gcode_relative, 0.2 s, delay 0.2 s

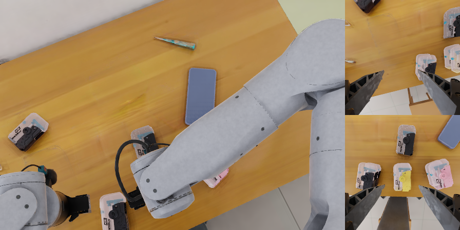R 216 -32 115, 3 1 -100, 0 -100 -1, 77. L 258 177 117, 0 0 -100, -26 -97 0, 78. Camera 143 -25 987, 24 -11 -96, -41 -91 0

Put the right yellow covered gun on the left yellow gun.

M2
